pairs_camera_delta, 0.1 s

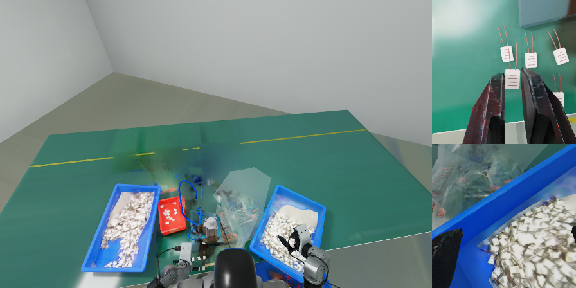R 325 405 853, -37 -14 92, 92 -21 34, 82. L -134 561 904, 0 32 95, 100 1 0, 9. Camera 1094, 2 -67 -74

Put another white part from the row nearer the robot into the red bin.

R: position x=+0 y=+0 z=+0 rotation rx=+0.0 ry=+0.1 rz=+0.0 | L: position x=-6 y=-19 z=+1 rotation rx=+2.9 ry=+0.5 rz=-0.5 grip=-9
